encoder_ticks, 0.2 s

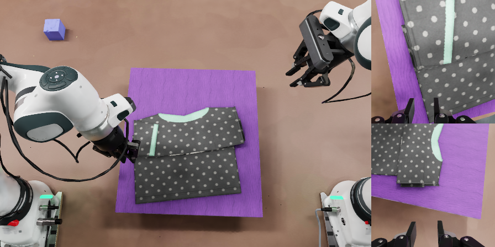R joints 30 -36 -4 -153 26 122 -87, 300 -277 303, -8 42 -90, 98 19 0, 32. L joints 78 38 -138 -166 11 142 -66, 104 180 184, -23 -23 -95, -9 -96 26, 28. Camera -96 7 1032, 34 1 -94, 0 -100 -1
2395,1636,1998,310,2342,3433,1058,32,2939,2477,483,163,2178,3661,1294,28

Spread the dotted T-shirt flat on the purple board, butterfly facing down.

2401,1675,2068,311,2354,3495,1152,32,2924,2488,502,231,2237,3576,1429,29
